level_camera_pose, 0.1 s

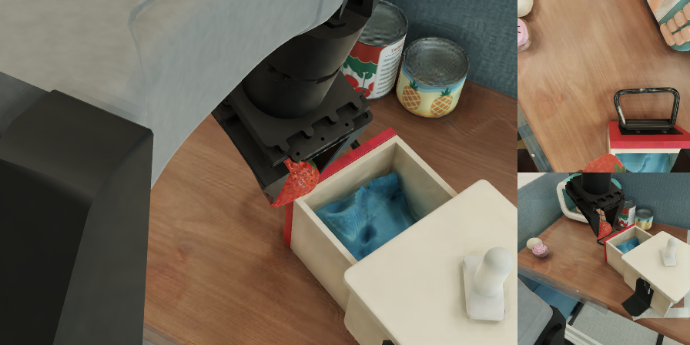R 26 475 309, -17 96 23, 82 0 58, 39. Camera 609, 0 83 55, 100 0 0
R506619327483596523582500558039

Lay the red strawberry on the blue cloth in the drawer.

R517620328482597519576501565034
